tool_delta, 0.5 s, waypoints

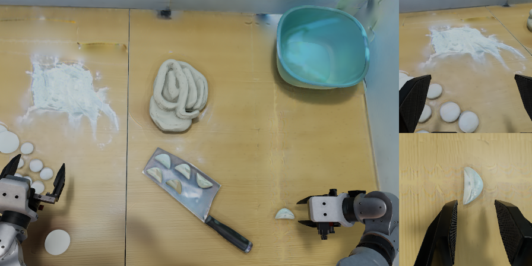R 347 792 30, -54 84 -1, -1 1 100, 33. L -203 760 121, 19 32 93, 98 -1 -19, 82. Camera 839, 14 96 25, 99 -15 0

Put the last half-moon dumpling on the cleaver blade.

R502500540497502503493 L500500500
